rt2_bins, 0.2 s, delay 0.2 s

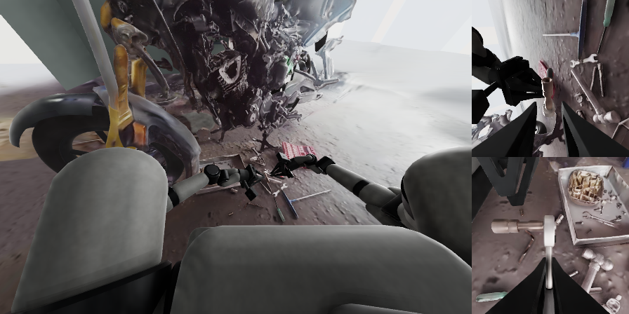R 487 -134 192, -10 80 -59, 99 13 1, 7. L 437 -63 227, 22 -86 -47, -8 46 -88, 29. Base. Camera 67 59 750, 70 0 -71, 0 -100 0

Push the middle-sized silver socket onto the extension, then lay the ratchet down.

0 128 128 128 128 128 128 255 126 151 131 130 133 133 171 128 128 128
